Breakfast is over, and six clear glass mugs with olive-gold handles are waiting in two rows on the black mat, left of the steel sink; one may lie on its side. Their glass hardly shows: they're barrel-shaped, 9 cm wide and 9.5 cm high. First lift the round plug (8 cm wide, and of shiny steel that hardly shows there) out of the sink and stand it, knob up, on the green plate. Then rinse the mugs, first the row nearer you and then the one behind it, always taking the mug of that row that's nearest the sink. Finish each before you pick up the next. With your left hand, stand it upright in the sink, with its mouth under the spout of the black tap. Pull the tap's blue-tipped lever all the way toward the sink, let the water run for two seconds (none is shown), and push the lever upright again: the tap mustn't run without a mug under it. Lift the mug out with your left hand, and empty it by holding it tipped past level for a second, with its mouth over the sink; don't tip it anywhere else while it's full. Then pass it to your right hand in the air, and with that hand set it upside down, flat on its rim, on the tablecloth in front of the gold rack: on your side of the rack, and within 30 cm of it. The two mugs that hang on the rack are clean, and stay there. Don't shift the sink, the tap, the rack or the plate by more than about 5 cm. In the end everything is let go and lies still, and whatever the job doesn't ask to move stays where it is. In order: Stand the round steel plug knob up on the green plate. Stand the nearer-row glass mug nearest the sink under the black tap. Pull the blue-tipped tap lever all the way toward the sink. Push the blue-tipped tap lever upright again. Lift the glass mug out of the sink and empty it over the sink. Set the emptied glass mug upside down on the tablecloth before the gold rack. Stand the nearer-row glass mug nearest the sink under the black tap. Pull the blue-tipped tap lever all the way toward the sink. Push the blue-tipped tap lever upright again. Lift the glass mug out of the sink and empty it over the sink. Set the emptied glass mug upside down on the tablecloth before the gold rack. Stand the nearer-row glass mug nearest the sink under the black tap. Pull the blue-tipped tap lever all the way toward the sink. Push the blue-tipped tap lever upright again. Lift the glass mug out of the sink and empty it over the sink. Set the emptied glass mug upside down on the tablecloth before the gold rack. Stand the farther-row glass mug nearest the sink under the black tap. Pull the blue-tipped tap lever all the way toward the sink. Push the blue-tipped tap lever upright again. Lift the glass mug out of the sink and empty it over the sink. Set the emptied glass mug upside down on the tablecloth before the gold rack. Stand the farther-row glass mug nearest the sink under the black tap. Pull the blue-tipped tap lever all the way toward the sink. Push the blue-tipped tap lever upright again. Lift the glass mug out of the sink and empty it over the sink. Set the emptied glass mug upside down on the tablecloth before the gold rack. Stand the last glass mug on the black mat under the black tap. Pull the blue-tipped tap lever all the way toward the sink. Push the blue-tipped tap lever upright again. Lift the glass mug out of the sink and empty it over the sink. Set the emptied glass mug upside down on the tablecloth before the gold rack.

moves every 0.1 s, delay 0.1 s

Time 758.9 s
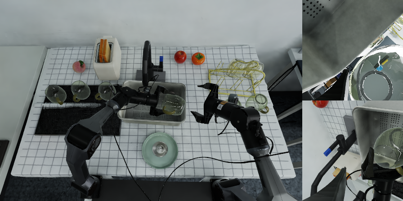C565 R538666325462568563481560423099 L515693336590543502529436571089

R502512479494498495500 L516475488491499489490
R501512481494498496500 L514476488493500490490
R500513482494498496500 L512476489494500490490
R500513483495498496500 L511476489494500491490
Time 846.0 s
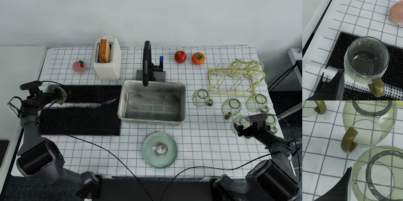C565 R605718316484575564597500524085 L367697349481573566596499529100

R503505498 L495509497
R502505498 L498506497
R502505498 L501504498
R502505498 L502503499
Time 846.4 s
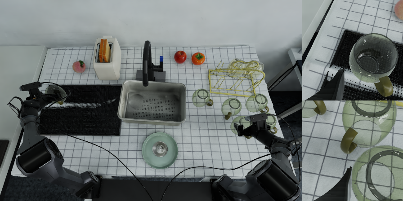C565 R605718316484575564597500523085 L366700349479574564596502529100

R502505498
R502505498
R502505498
R502505498
R502505498
R502505498498500499516
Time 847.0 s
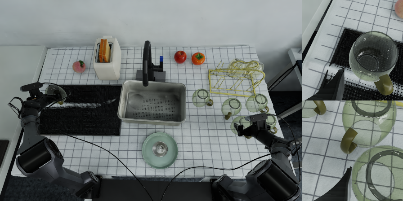C565 R605718316484575564597500523085 L366700348479574564596501529100

R503505498498500499516
R503505498498500499512
R499498500
R497495501
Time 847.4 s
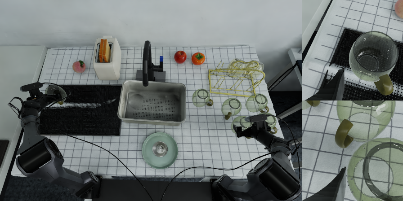C565 R607721315486577562597499523099 L366700348479574564596501529100

R497495501
R497493501 L498503503500499500500
R497492500 L497506506
R499486499 L494515515500497500500
R501480498502500501500 L493520523500496500500
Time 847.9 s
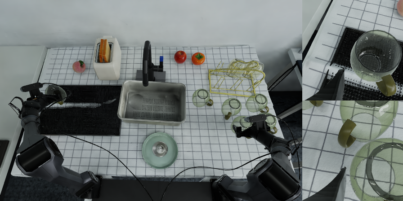C565 R606721314485577562597500524099 L365702349479574563595502530100

R502470497 L492521528501496500500
R503463496502502501500 L492519528502497500500
R501458495501504503500 L492514525
R500457494500505505500 L493511522
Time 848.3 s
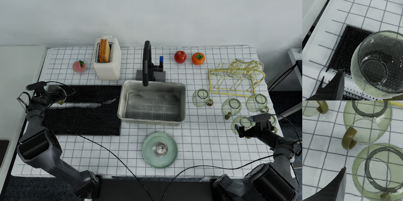C565 R606713313484576562597501524099 L363712356477576561594502534100

R496459496498507508500 L495505517
R492462498497508509500 L497502514
R488467502495510511500 L499498510
R484470506495511513500 L500495508
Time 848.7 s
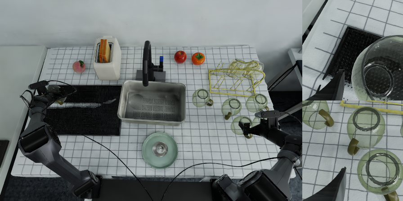C565 R604701312482577562598509516099 L361716360476576561594501535100

R479475509494512514500 L501493507502500501460
R477478511494512515500 L501493506502500501460
R474482514494511515500 L500494506502500501460
R473484517494511516500 L500494505502500501460
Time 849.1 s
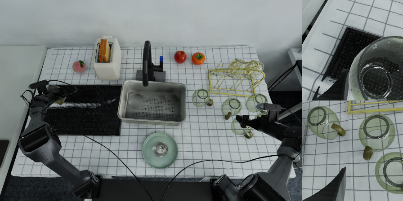C565 R597694315477578558596526503099 L361716360476575561594501535089

R471486519494511516500 L501489505502500501460
R470489520493511517500 L501485505
R468492521492510517460 L507477504503500502490
R467493521492510517460 L513468503503501502490
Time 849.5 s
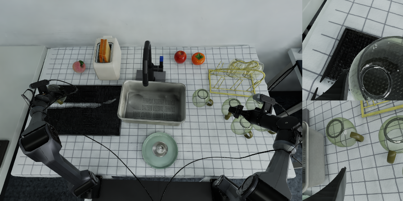C565 R588690321470577556590543490092 L362716361476576561594501535089

R469493520493509516460 L523460502504501503490
R472493519494509515473 L530458500505501503490
R477493517495507512487 L529463499505500502490
R479492517496507512500 L532468498505501502490
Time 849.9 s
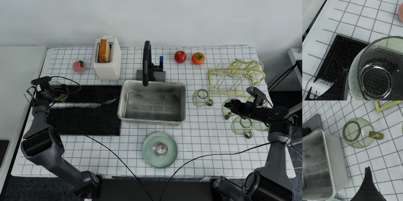C565 R578689327462576552580556477040 L369708361476574563594502533089

R479491517496507512500 L534470497505501502490
R477491517496507512500 L538470496506501502490
R484492513497505509500 L525474498506501502490
R484491513497505509500 L525474499507501502490
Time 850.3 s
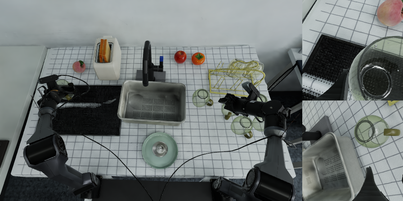C565 R571688331456574551571563469039 L382702360478573565595502531089

R482490514497506510500 L529474498508502502490
R478490516496507511500 L537473498509502502490
R484491512497505509500 L527476499508502502490
R484491513497505509500 L527476499508502502490
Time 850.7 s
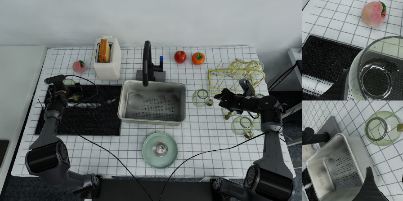C565 R566686335452572550563568462039 L392698358479571568596501529089

R482490514496505510500 L531475498508503501490
R478489516495506511500 L537474497509504501490
R477488517495507513500 L541474496510505500490
R476488517495507513500 L541474496511506500490
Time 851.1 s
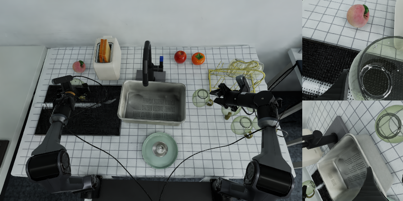C565 R561685339448570549554571455039 L403695356482568571597500525089

R478488516495507513500 L538475497510506499490
R477488517495507513500 L538475497510506499490
R476487518494507514500 L540475496510507498490
R478488517495506512500 L536477496510506498490
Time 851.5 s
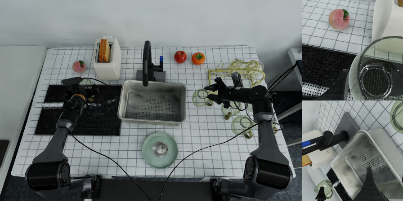C565 R554682344443566548541574447039 L416691354487564576598498519089

R478488517494506513500 L537477495510507498490
R477488518494507513500 L539477494510508498490
R480489516495506512500 L535478495509507498490
R480488517494506513500 L537479493508508498490
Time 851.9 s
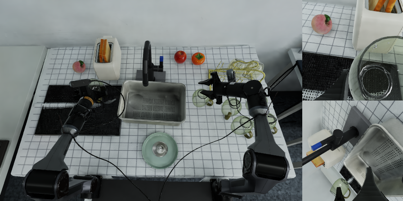C565 R547680348437562547528574439039 L428688351494559580599495511089

R479488519494507514500 L539480491508508498490
R481489518495506512500 L534482491507507498490
R480489518495506512500 L535485491506507498490
R480489520495507513500 L536487490506508499490
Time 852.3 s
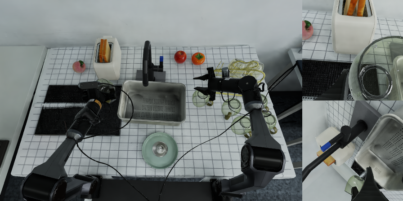C565 R541679353432557546515572432039 L440685348503555584600492502089

R482489519495507512500 L533489491505507499490
R483490519495507512500 L533494492504506499490
R483490520495507513500 L534498494503506500490
R484490520495507513500 L532502495502505500490
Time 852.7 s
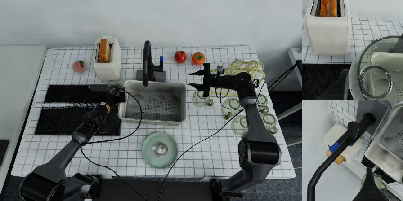C565 R536677358429552547502568427039 L453684345512552585599491491089

R484490520495507512500 L531510497499504501490
R484490520495507512500 L531516499497504502490
R484491521495507513500 L531518501497504503490
R489492516497505509500 L519508503
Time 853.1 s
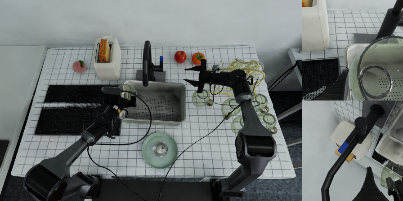C565 R531677363425546548489563423039 L466690342520555581598491483089

R490492516497505509500 L517507505499501502490
R489491517496505510500 L518511507498500503490
R487491519495506512500 L523518508497501504490
R490492515496505509500 L516512506498500504490
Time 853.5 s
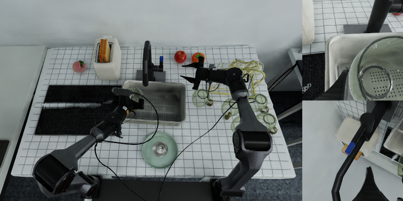C565 R527676368423542549481557420039 L474697342522560577597492479089

R490493516496506510500 L515514506497500504490
R489492519496506511500 L517516507496500505490
R488492521495506512500 L519519508495501506490
R491493515497505509500 L512511506497500505490
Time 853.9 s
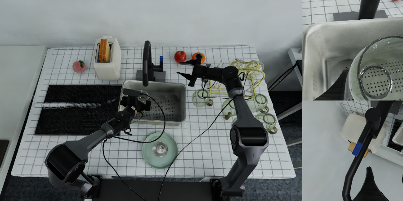C565 R524676372422537550471550418039 L482706343521566572597495476089

R492492514497505509500 L508508505498500504490
R493492514497504509500 L507507505498500504490
R493493514497504509500 L507508505498500504490
R494493513497504508500 L507507504498500503490
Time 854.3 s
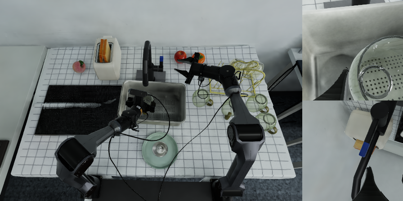C565 R522676376421533551465544417039 L486712343520571568597498474089

R495493510498504506500 L504503504499500503490
R495492510498503506500 L503500504
R495492510498503506500 L502499504501500502490
R495493510498503506500 L502499504
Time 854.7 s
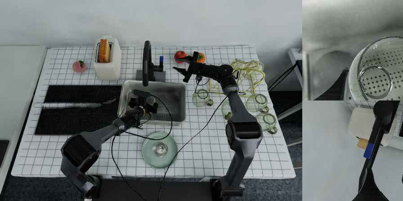C565 R521676379420530552461540417039 L488716343519574565596500473089

R495493510498503506500 L502499504500500501490
R496493508499503505500 L501497504
R497493508499503505500 L500496505
R497493508499503505500 L498497504
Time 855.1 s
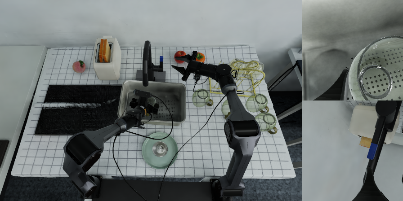C565 R520676381420528553458536417039 L489718343518575564596500472089

R498493507500502504500 L498497504
R498493505500502503500 L497497504
R499492504 L497496503
R499492504 L497497503
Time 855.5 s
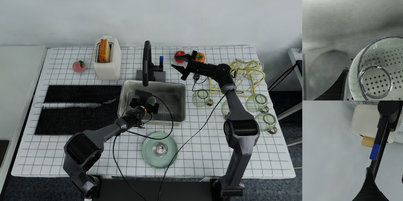C565 R519677382420527553456534417039 L489718344518575564596500472089

R499492503 L497497503
R499493503 L497497503
R499494503 L497497503
R500495502 L498497502
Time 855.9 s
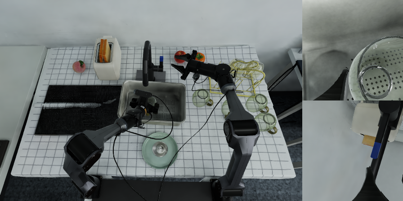C565 R519676382420526554455534417039 L490718344518574564596500472089

R500497501 L498497502
L499497502
L499497502
L499498501
hold
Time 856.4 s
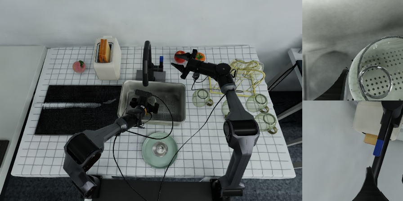C565 R519675383420526555454534418039 L489718344518574564596500472089

hold
hold
L500499500500500500514
L500499500500500500512
R496504503 L499495497500500500510
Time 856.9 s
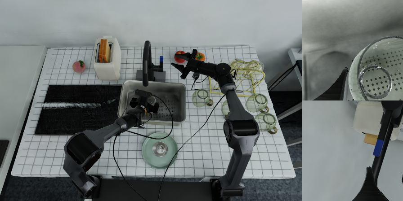C565 R519675383420526555454534418039 L490717344518574565596500472094

R492507505 L497495492
R481514511 L494488485
R474519516 L493482478
R470519518 L494486477497500502500
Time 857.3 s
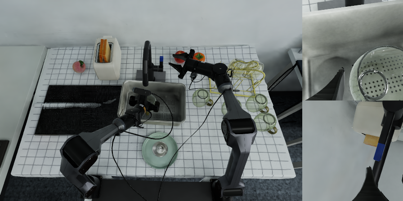C565 R515677385420525554455534418039 L489711344519572567596500473099

R470516517 L496493479496500503500
R473513511501500499500 L497503485496500503500
R476511506 L498508489497501502500
R482512495506498494500 L499510491497501502500
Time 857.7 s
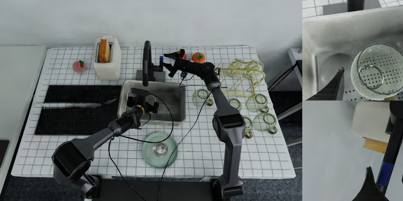C565 R505682390420525554454533417039 L487705340517572567597501474099

R487512486511496490500 L500510492497501501500
R493514480516494486500 L500510493497501501500
R493513474518491484500 L500510493497501501500
R492515471519489483500 L501508494
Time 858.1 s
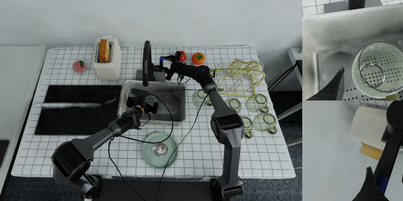C565 R503686388422527556460547421039 L487706339517573566597501474099

R490518470519488482500 L501505496
R490520471517488483500 L501503498
R491519474515488485500 L500502499
R493517478513490488500
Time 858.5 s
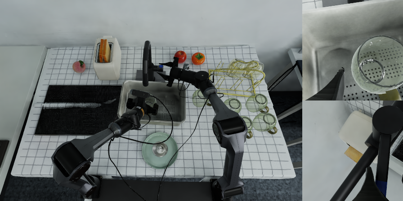C565 R501690381422532554478567429039 L487707338517574565596501474099

R495514482512491490500
R497511486510492491500
R497510487508493492500
R497511487507493493500
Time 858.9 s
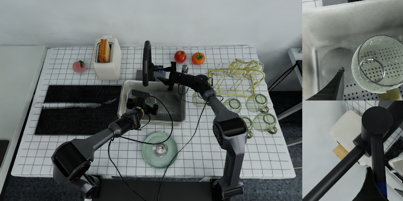C565 R501694377422533552490577436039 L487707338517574565596502474099

R497510488506494493500
R496510488506494494500
R496511488506494494500
R497509489504495495500
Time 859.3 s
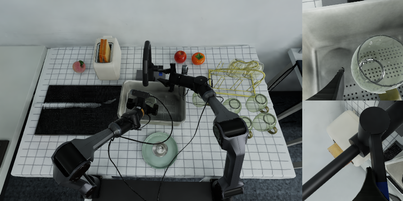C565 R501696376422535552497581442039 L487707338517574565596501473099

R496507490502495496500
R496506491500496497500
R496506492500496498500
R496505492500497498500
R496505492500497498500
R496505492500497498500
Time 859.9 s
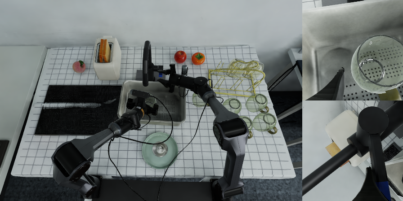C565 R501696375422535552500583444039 L487707338517574565596501473099

R497504493500497498500
R497503494
R497503495
R498503496
